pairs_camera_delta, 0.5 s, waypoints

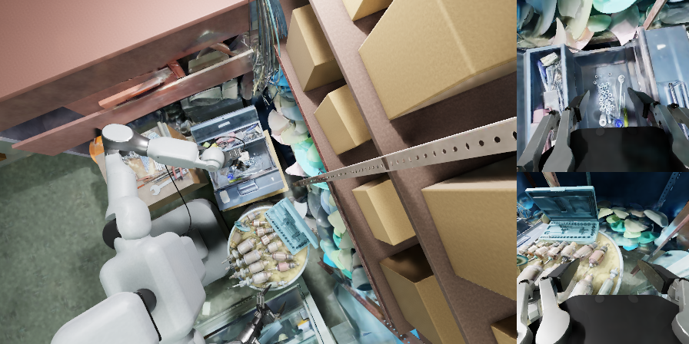R 91 553 1056, 61 -50 62, 65 76 -3, 100. L -58 -65 1224, 42 -4 91, 28 96 -9, 68. Camera 1230, 0 -8 -100

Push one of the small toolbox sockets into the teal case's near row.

L: position x=+14 y=-7 z=+11 rotation rx=+0.7 ry=-0.4 rz=+3.4 grip=-8
